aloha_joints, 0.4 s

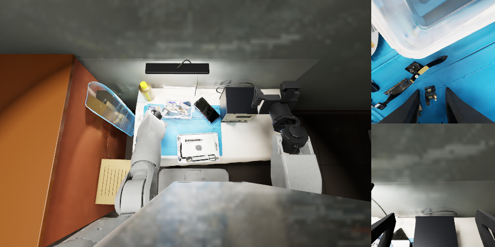R joints 31 -3 -2 126 -4 -27 1, 445 -234 482, 93 2 -37, 1 -100 -1, 89. L joints 5 -3 6 -46 -53 40 35, 415 214 12, 0 1 -100, -53 -85 0, 29. Torso joints -149. Base. Head 0 75. Camera 159 59 1072, 26 0 -97, 0 -100 0
[0.087, -0.056, 0.102, -0.810, -0.927, 0.699, 0.613, 0.32, 0.541, -0.049, -0.032, 2.198, -0.066, -0.467, 0.013, 0.99, -0.149, 0.000, 0.000, 0.000, 0.000, 1.305]

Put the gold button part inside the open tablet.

[0.097, -0.051, 0.092, -0.791, -0.901, 0.708, 0.596, 0.27, 0.541, -0.049, -0.032, 2.198, -0.066, -0.467, 0.013, 0.99, -0.149, 0.000, 0.000, 0.001, 0.000, 1.305]
